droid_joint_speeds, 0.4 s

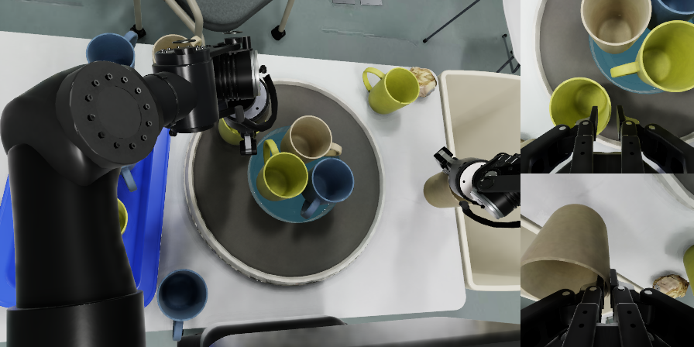R joints 88 -34 -53 97 3 -35 -27, 342 -386 142, 33 -37 -87, 71 70 -3, 8. L joints -94 4 28 -64 -72 29 31, 395 49 159, 6 -26 -96, -100 -7 -4, 25. Camera 149 207 874, 21 -24 -95, 0 -97 24

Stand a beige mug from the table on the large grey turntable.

[0.45, -0.08, -0.58, 0.44, -0.82, 0.30, 0.37, 1.00, -0.17, 0.04, 0.09, -0.10, -0.18, -0.08, 0.02, 0.70]
